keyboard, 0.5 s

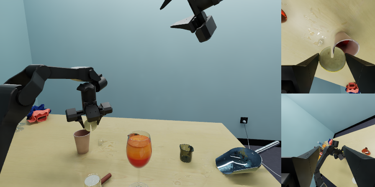R 77 -122 446, -60 20 78, 59 77 25, 50. L -227 278 646, -10 96 27, -87 5 -48, 57. Camera 413, 0 20 98, 100 0 0

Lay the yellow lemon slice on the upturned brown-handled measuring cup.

R> x1 L> d22 r7 s26 i5 q14 l10 x2
